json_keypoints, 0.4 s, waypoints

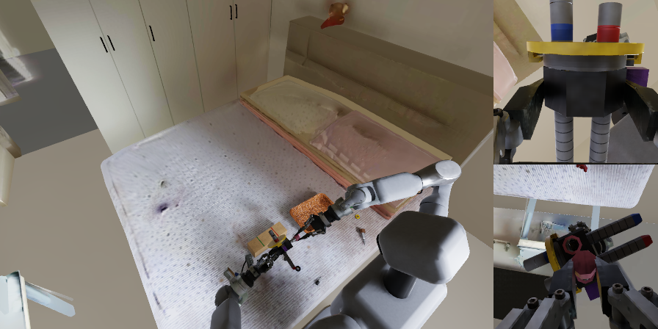R 343 39 494, 22 78 -58, -96 6 -28, 21. L 359 122 463, 2 -92 39, -53 32 79, 64. Camera 41 520 1495, 56 -40 -73, -58 -81 0
{"right": {"points": [317.1, -55.2, 564.2, 362.7, 37.4, 499.8, 323.9, 39.8, 488.4]}, "left": {"points": [357.1, 232.0, 416.3, 336.9, 135.2, 496.2, 381.2, 107.9, 430.2]}}

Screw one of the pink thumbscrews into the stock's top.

{"right": {"points": [318.6, -51.9, 562.1, 355.1, 40.8, 494.2, 334.5, 42.0, 488.2]}, "left": {"points": [357.4, 232.5, 416.0, 342.4, 132.5, 488.1, 376.4, 111.6, 437.4]}}
